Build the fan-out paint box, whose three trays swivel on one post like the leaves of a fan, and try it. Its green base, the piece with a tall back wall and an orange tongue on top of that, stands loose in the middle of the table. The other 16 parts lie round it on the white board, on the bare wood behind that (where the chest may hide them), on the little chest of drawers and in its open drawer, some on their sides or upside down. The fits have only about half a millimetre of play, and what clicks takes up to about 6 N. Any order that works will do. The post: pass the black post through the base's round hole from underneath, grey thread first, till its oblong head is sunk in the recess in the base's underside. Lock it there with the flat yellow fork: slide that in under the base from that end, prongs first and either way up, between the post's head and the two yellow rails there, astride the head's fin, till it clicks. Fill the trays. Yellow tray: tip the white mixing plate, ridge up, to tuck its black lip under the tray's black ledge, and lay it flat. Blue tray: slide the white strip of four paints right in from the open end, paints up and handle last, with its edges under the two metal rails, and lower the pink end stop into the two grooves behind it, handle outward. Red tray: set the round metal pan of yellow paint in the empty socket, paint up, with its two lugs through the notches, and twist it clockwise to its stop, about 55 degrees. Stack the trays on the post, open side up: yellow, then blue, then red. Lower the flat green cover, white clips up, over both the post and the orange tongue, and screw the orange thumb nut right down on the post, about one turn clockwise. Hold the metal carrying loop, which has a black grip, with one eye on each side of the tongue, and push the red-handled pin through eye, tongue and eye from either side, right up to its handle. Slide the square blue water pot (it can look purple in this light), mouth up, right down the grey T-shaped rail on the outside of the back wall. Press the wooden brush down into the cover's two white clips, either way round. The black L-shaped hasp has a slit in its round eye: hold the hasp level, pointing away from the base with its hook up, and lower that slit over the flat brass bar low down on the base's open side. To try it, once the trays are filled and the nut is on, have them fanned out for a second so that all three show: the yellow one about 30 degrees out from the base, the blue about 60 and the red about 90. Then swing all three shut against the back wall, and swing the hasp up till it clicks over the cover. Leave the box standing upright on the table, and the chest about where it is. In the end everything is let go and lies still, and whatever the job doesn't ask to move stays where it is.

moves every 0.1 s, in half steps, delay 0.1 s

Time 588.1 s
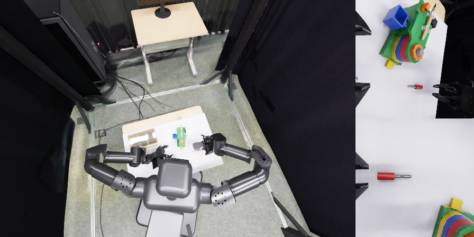C567 R556804307487599496471500596018e619706261 L490798298571557541549501413070e374724271

L497514468498494500500
L499512468500494498500
L497512470500492500500
L499512470498494500500
L499510472498494498500
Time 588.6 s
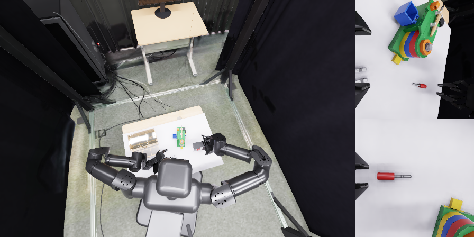C567 R556804307487599496471500596018e619706261 L489801291569556546555501416070e374728270

L498512476498494500500
L498512478498494500500
L498508482
L498510482500496500500
L498510484
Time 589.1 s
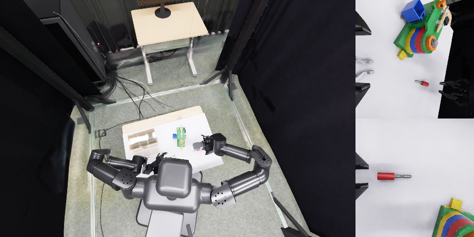C567 R556804307487599496471500596018e619706261 L489803287567555549559501419070e375731269

L498508484498496500500
L497508488
L499506488500498500500
L497506490
L497506490500498500500
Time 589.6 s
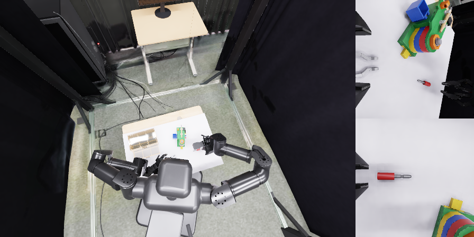C567 R556804307487599496471500596018e619706261 L489804284566555550560500420070e376733269

L499506492
L499504490500498500500
L499504492
L499504492498498500500
L499504494
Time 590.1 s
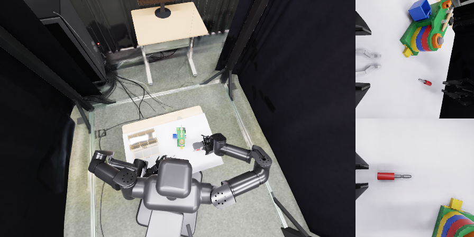C567 R556804307487599496471500596018e619706261 L488805282566555552562500421070e376734269

L499504494
L499504494500498500500
L499504494
L499504492
L499504494500498500500
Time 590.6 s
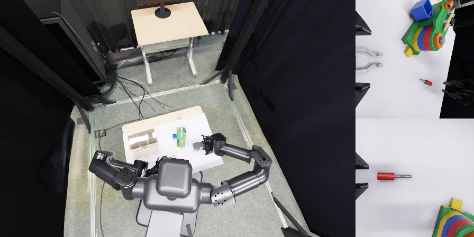C567 R556804307487599496471500596018e619706261 L488805281565555552563500422070e377735269

L499504494
L499504494
L497504494500498502500
L498502496
L501502494
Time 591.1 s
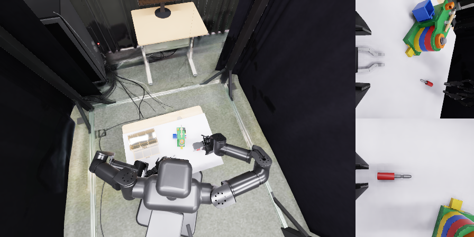C567 R556804307487599496471500596018e619706261 L488806280564555554564501423070e377736269

hold
hold
hold
hold
R492510497500500500510 L502510502500498500490
R488518497500500500510 L506518505500498500490
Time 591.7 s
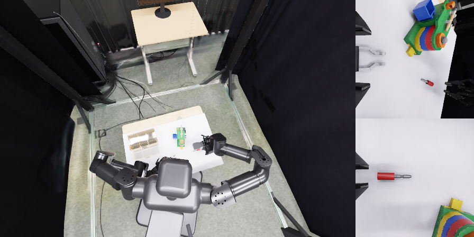C567 R556804307487599497471499596021e618706262 L488807280564555554564501423068e378737269

R485520492498500500507 L507520507500498500493
R486518495 L505518509
R488516497 L505516509
R490514499 L505516509
R494508499 L504508504
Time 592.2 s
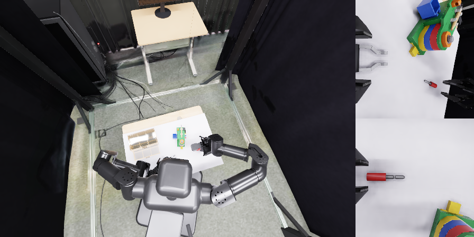C567 R553809306487599496471500596027e617708265 L490811281564555554565501424061e380740271

R494508499 L500508504
R496510502 L500510502
R496512500 L500510502
R496510500 L502508502
R496510500 L502508504
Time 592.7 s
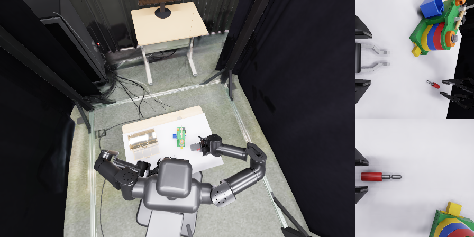C567 R552811306487599496471500596027e616709267 L490813281563555554565501424061e381741271

R496510500 L500508504
R498508500 L500506502
R498506500 L500506502
R498504502 L500504502
R498504502 L500502502
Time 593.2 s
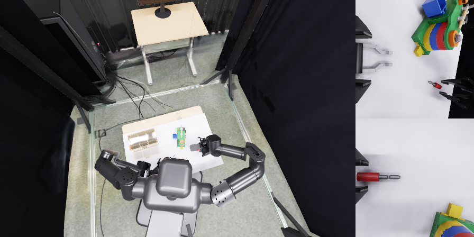C567 R552813305487599496471500596027e615710267 L490815281563555554565501424061e382742271

R498504502 L502498502
R498506500 L502498504
R500506500
R500504500
R500504502
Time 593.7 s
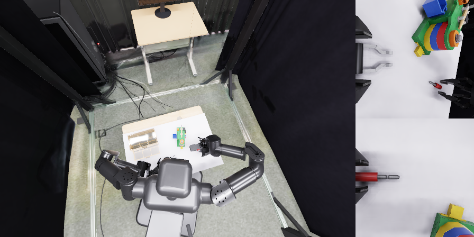C567 R552814305487599496471500596027e615711268 L490815281563555554565501424061e382742271

R500506502
R500506500
R498506500
R498506500
R500506500
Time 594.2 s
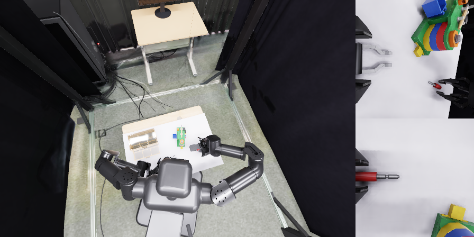C567 R551816305487599496471500596027e614711268 L490815281563555554565501424061e382742271

R500504500
R500504500
hold
hold
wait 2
R500500502500500500472 L500500500500500500460
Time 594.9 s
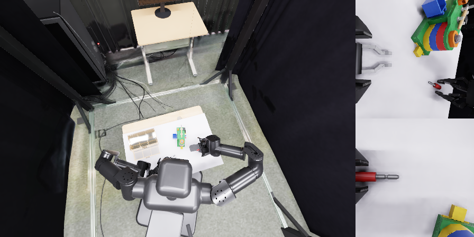C567 R552816305487599496471500596027e614711268 L490815282563555554565501424061e382742271

R500500500500502500472 L500500500500500500460
R500500500500502500483 L500500500500500500460
R500500500500500500488 L500500500500500500460
R500500500500500502488 L500500500500500500460
R500500500500500500488 L500500500500500500460
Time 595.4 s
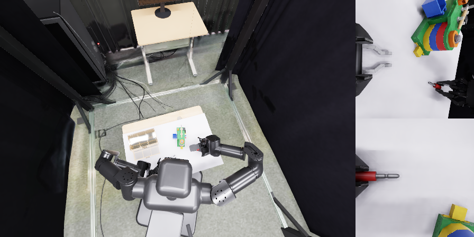C567 R551816305486599496471500596013e614711269 L490815282563555554565501424045e382742271

hold
hold
hold
hold
R498488500498502502490 L500488502
R498476500498504502490 L499478506498502500490
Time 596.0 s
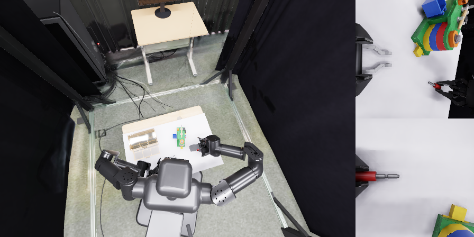C567 R551816305487599495472501596013e614711268 L490814282563555554565501424045e381741271

R496468502498504504490 L501472508
R494466503498504504490 L501470510500502500490
R496468504498506504490 L501470508
R496474504 L499478508
R496482502498504502490 L501482512500506500490
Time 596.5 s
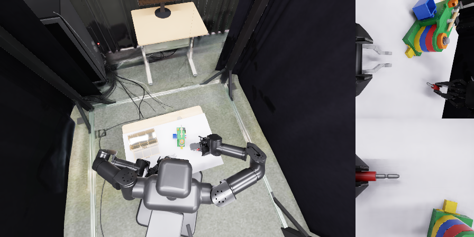C567 R551810305484599494476503597013e616709266 L491808284564555553564500423045e379737272

R492486499496506504490 L500484520500508502490
R492486501495508506490 L499482528502506502490
R494486501495508506490 L501482526500508500490
R494488499496508504490 L499482526500508502490
R494490499496508504490 L499482528500506502490
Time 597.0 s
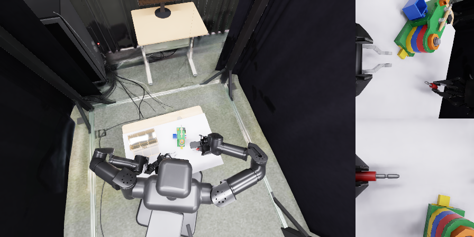C567 R549807304481598490482506598013e616709266 L491804289568557547558500418045e377732272

R492490499496508504490 L501482526500508500490
R494492499496506504490 L500488520
R494490499496506504490 L498488522502504502490
R494490499496508504490 L500486522500508502490
R494490499496508504490 L499482528500508500490
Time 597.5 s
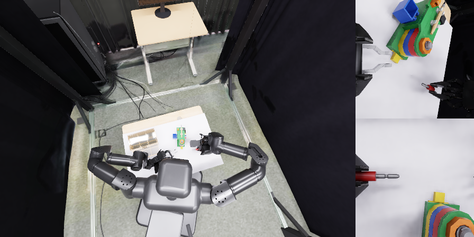C567 R548805303477597487488510599013e616709266 L491801295570557542552499415045e376727273

R494490499496508504490 L499482528502506500490
R494488499493508505490 L499484528502506502490
R494488499493508505490 L499484526500508502490
R494490499496508504490 L497484528500508500490
R494492499496506502490 L498488524
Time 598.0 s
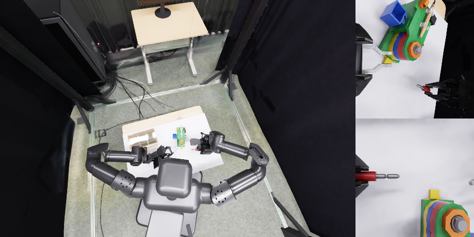C567 R546803303473595484494515599013e616709265 L492796301573557537545498411045e375723274

R494492499496506504490 L498490524502504500490
R492490499496506504490 L500488522502508500490
R492490499494508503490 L497486528502506502490
R492490501494508503490 L497486530500506502490
R492490501496508504490 L499486528500508500490
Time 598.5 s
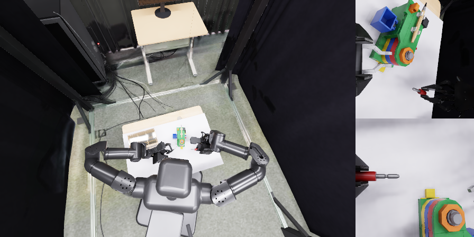C567 R545801302470593481500520598013e616708266 L492793306575557532540499408045e375720274

R492488499496508504490 L499486530502508500490
R492488499494508503490 L499486528502506500490
R496492502496506502490 L498490522500504500490
R496492502498506502490 L498492522500506500490
R492490499496508502490 L499494526502508500490
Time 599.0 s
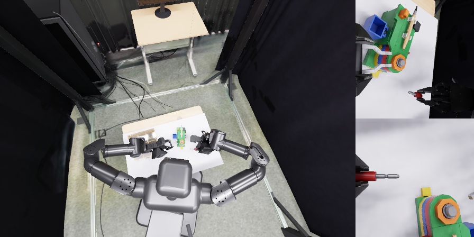C567 R543799302467592479505524597013e616708266 L492790312578557527534498406045e375718276

R492490499494508501490 L501492532502508500490
R490490501494508503490 L501492530500508500490
R492490501496508504490 L499492532500508498490
R492490501496508502490 L499492532502508498490
R492490499494508501490 L499492532502506500490
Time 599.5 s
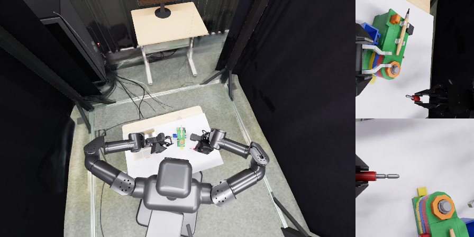C567 R541797301464590477512529595013e616708267 L492788319580556521526498403045e377716279

R492492501496506502490 L500492524502506500490
R494492501496506502490 L499496526502506498490
R492490501494508501490 L501498528500508498490
R492490501496508502490 L499498532500508498490
R490490501496508502490 L499496532502508498490
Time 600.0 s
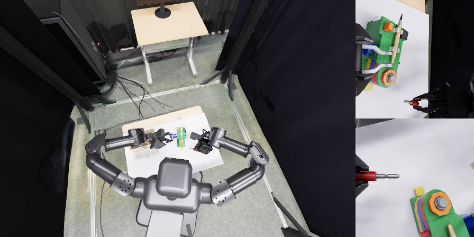C567 R540795301462589475518534592013e615708268 L493786325583554515519498402045e379716282

R490490501494508501490 L499496532502506498490
R492490501494508501490 L501496532502508498490
R492490501496508502490 L501496532502508498490
R492492501496506502490 L499498526
R492492501496506500490 L499500526500506498490
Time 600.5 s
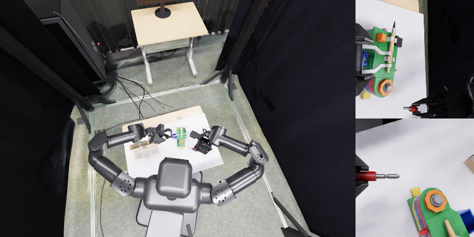C567 R538793300459587473524539589013e614708269 L493785332584553510513499401045e382716286

R492492503496508500490 L499502526500508496490
R490490503496508502490 L499504534502506496490
R490492503496508500490 L499508530502508498490
R490492501494508499490 L499506530502508498490
R490490501494508499490 L499506532500508498490
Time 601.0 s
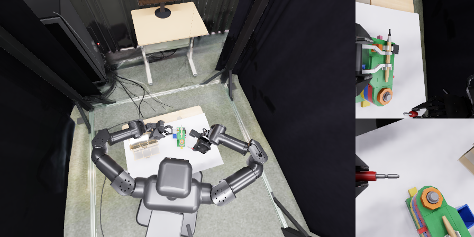C567 R536791300458586472530543585013e613708270 L494785339587550503504500400045e386717289

R492490503496510500490 L499506532500508496490
R492492503498508502490 L497504526
R486490503494512497490 L497506512
R478486504488520495490
R475482506490520495490
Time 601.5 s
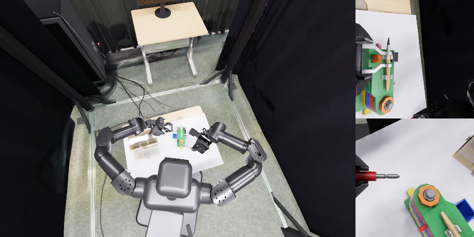C567 R533789300457585471541547578013e611708273 L494786344588548500501500400045e389719292

R477486510493522493490
R475486510493524491490
R477488512495520491490
R479490512497520490490
R477492514497522488490
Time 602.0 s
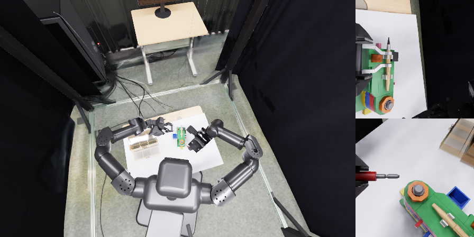C567 R527786301459588475559547566013e607707278 L494786344588548501501500400045e389719292

R479492512497520490490
R481494514499520488490
R478496516502522484490
R481496512501518486490
R481498512503518486490
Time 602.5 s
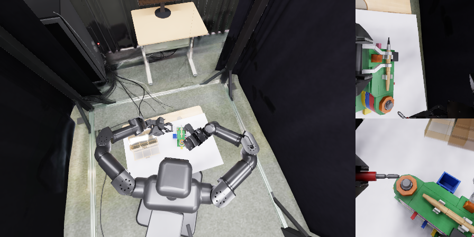C567 R521785304465592481576539552013e603704282 L494786344588548501501500400045e389719292

R479500514506522484490
R481500510505518488490
R481500510505516486490
R479500514508520483490
R479500510507516487490
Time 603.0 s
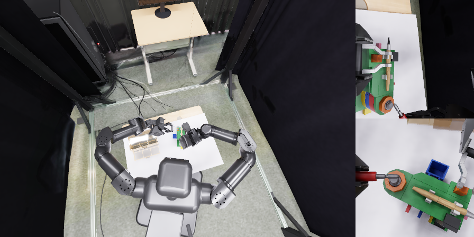C567 R516786308476597492589525539013e599701285 L494786344588548501501500400045e389719292

R481502510509516489490
R479504514509520487490
R479502510507516489490
R483502508509512489490
R485504511511514489490
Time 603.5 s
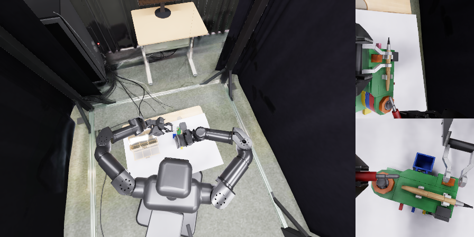C567 R512787312487599503596512526013e594700289 L494786344588548501501500400045e389719292

R483504508509514491490
R485504505505510492490
R488506503505510492490
R487506505507510493490
R488506503507508495490e489522509
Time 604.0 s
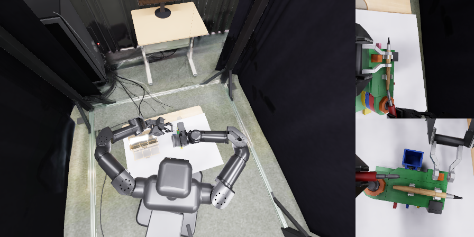C567 R509788314496599511599502516013e590701292 L494786344588548501501500400045e389719292

R490506503507508495490e491522507
R488506503504508496490
R490504503504506496490
R494502503
R494502503502504498490
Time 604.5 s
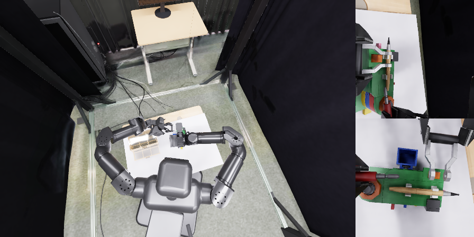C567 R507789315501599515599498510013e586703294 L494786344588548501501500400045e389719292

R494502503504506498490
R494502503504504498490
R494504501502502496490
R496504504502504496490
R496502504504504498490
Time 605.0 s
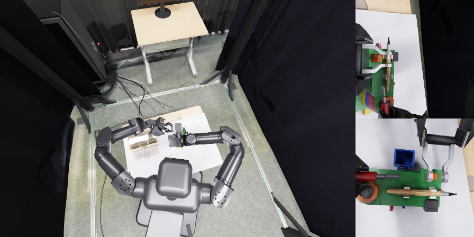C567 R505790316504598518600495507013e584704295 L494786344588548501501500400045e389719292

R498502502
R496504500502504498490e487488507
R498504502e483486506
R498500504502502496490
R497500506504504496490
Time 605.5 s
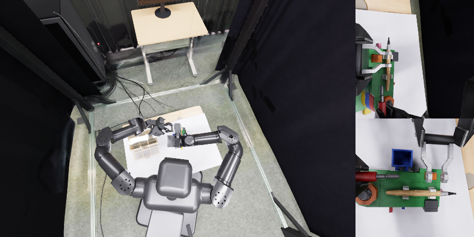C567 R505791317506598520600493504013e581703296 L494786344588548501501500400045e389719292

R496500504
R496502504502504498490
R498502504
R498502502502502498490e487490505
Re492488503
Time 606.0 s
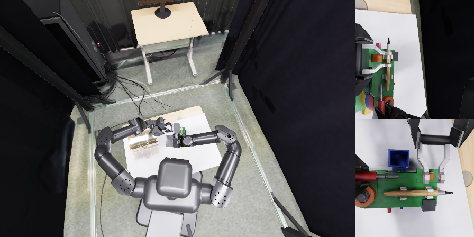C567 R504791317509597522600491501013e579703297 L494786344588548501501500400045e389719292

hold
hold
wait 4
R499502506 L500506502
R499502512 L500510502
R500502516 L498514502
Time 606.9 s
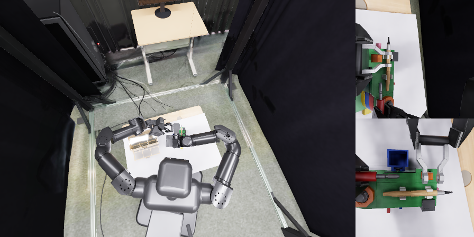C567 R504791318509597523600491501013e578702298 L494787344588548500500500400045e389719292

R501502510 L498510502
R501502510 L498510502
R499502510 L498508500
R501502512 L498510500
R501502510 L498508500
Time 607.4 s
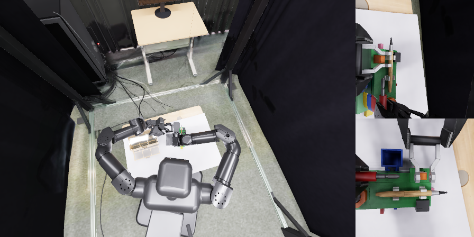C567 R504792321509597523600491501013e577702298 L494789344588548501501500400045e390720292

R501502508 L498508500
R499502506 L498508500
R499504506 L498510500
R499504506 L498508500
R502504504 L498508500
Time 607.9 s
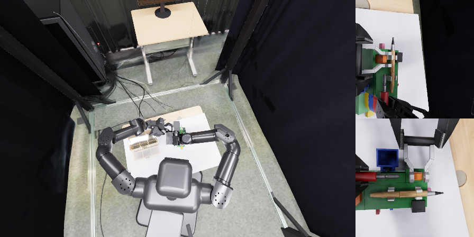C567 R504792323509597523600491501013e577702298 L494790344588548500500500400045e390721292

R500504504 L500508500
R500504504 L498508500
R500504502 L498506500
R500506502 L498506502
R500506502 L498506500
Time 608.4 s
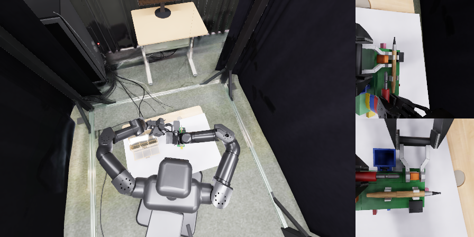C567 R504793324509597523600491501013e576702298 L494791344588548501501500400045e390722293

R502506502 L498508500
R502506502 L498508500
R500506502 L498508500
R500506502 L498508500
R500506502 L498508502
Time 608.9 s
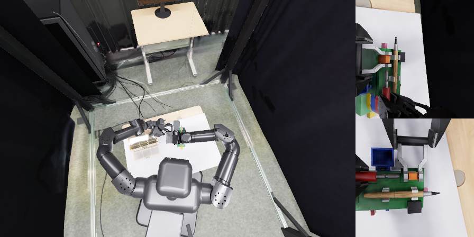C567 R504793325509597523600491501013e576702298 L494792344588548500500500400045e391722293

R500504502 L498506502
L498502500
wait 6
R500502500 L500504500
R500504502 L500504500
L500506500
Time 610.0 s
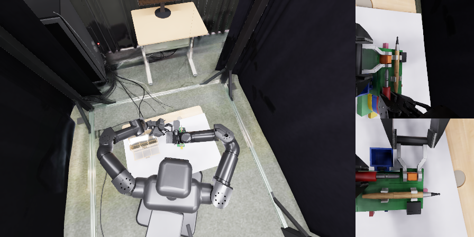C567 R504794325509597523600491501013e576703298 L494793344588548501501500400045e391723293

L500504500
hold
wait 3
R502500504
R501500510
R501500512
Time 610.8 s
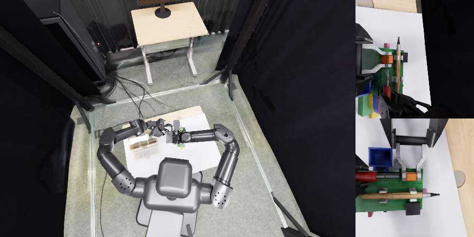C567 R504794326509597523600491501013e576703298 L493794344588548501501500400045e391723293

R501500512
R501498512
R501498514
R502498518e504510498
R502498518e504512498
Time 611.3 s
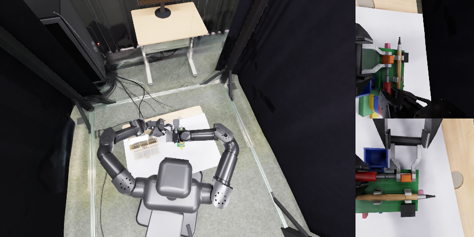C567 R504795328509597522600491502013e575703299 L493794344587548501501500400045e391723293

R503498512
R501500506
R502500504
hold
hold
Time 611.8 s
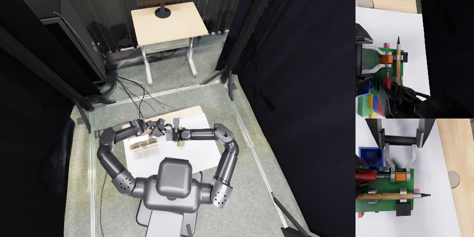C567 R504795330509597523600491501013e575704299 L493794344588548501501500400045e391723293

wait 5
R501498506
R501498512
R500500516
R500500518
R500498516
R500498518
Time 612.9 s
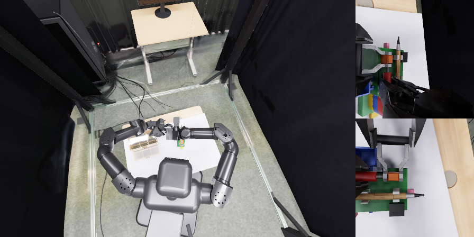C567 R504794333509597522600491501013e575704299 L494794344588548501501500400045e391723293

R500498516
R500498518e500510500
R501498510e502510498
R499498508
R501498508
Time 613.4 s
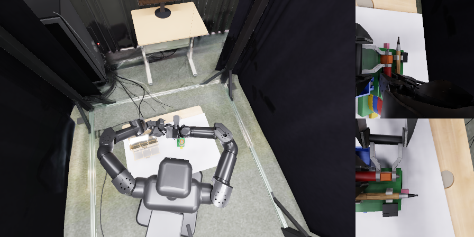C567 R504794335509597522600491501013e574705299 L493794344588548501501500400045e391723293

R501498508
R501498506
R501498506
R501498508
R501498508
R501498506
R501498506
R501498508
R501498508
R501498506
R499498506502502500514
R500498504502502500506
R498500502
hold
R497490492
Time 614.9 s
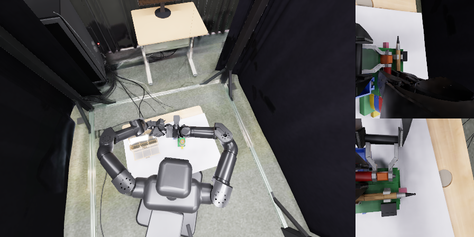C567 R504794336509597523600491500019e575705299 L494794344588548500500500400045e391723293

R497480486
R496472483
R495470487
R497472486 L500504502
R500472484 L500506502500500502490
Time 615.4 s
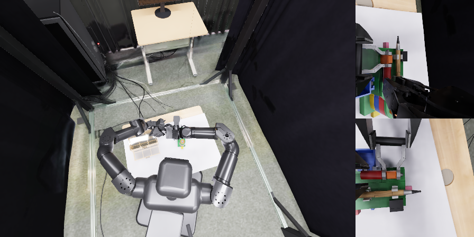C567 R504790332510597522600490500019e576703298 L494794344588548500500500400045e391723293

R500472482 L500506502
R500474482 L500508502500500504490
R502476482 L500510500
R502478484 L498510500499500506490
R499484492 L498510500
